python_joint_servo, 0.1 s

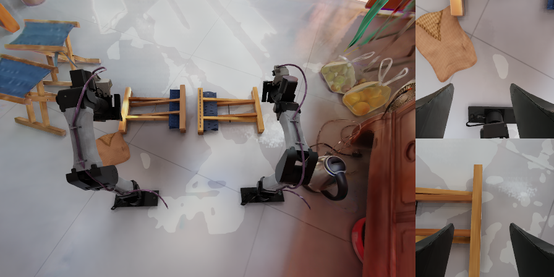R joints -8 84 72 -14 -6 -8, 446 -362 253, 90 -2 -44, 1 -100 8, 68. L joints 11 86 110 -86 4 9, 280 357 305, 47 1 -88, 2 -100 0, 67. Camera -182 -21 990, 46 -3 -89, -3 -100 1
right.servo_j([-0.147, 1.470, 1.264, -0.250, -0.107, -0.140])
right.gripper.move(0.068)
left.servo_j([0.196, 1.504, 1.920, -1.502, 0.078, 0.157])
left.gripper.move(0.067)

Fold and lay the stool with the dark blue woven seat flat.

right.servo_j([-0.145, 1.470, 1.263, -0.249, -0.092, -0.143])
left.gripper.move(0.068)
